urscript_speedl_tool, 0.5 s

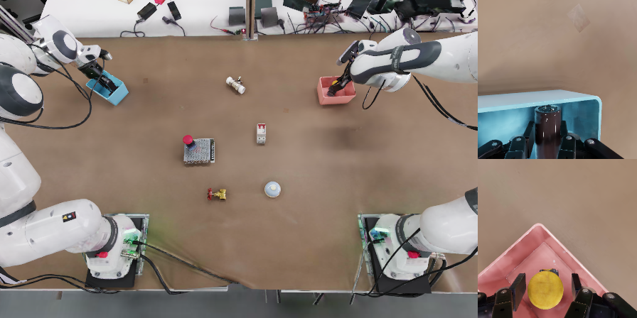R 411 866 641, -27 94 22, 65 1 76, 54. L -606 911 646, 28 94 -19, 78 -34 -52, 29. Camera 938, -2 95 32, 100 2 0

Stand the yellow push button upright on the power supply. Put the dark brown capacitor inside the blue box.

speedl(in_tool([0.000, 0.000, 0.001, 0.00, 0.00, 0.00]), a=5) # right
rq_move(94) # right
speedl(in_tool([-0.002, 0.002, -0.002, 0.00, 0.00, 0.00]), a=5) # left
rq_move(255) # left
